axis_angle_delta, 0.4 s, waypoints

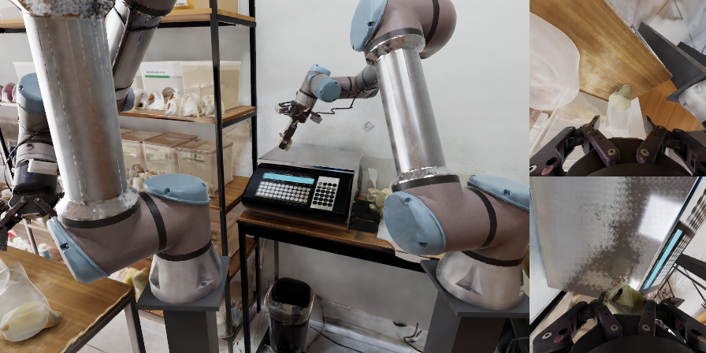R 658 87 241, 3 43 -90, -100 9 1, 66. L -48 585 235, -71 -24 -66, 31 -95 1, 87. Camera -543 124 578, 93 3 -37, 3 -100 0

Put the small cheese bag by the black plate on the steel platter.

right position: 0.2 0.3 -0.5; gripper: 2.6
left position: 0.1 0.1 0.2; rotation: 0.88 -0.48 -0.01 0.2; gripper: 8.8
